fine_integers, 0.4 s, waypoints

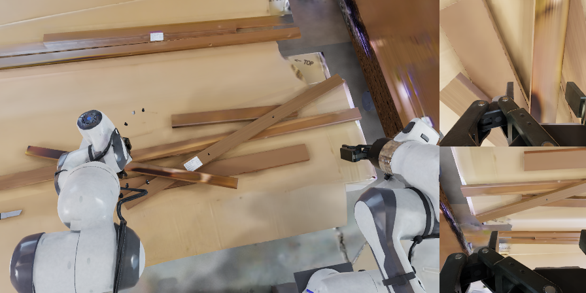R 354 -400 407, 50 -2 -87, 2 100 -1, 88. L 527 278 74, -8 -3 -100, 94 -35 -6, 60. Camera 97 19 1260, 35 -6 -93, -18 -98 0
35437,-40027,40700,284,26170,-199,8827,52749,27818,7360,-25575,-17829,1288,5980

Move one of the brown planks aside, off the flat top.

35437,-40027,40702,284,26169,-199,8828,53357,27697,7315,-25757,-17864,1303,5996
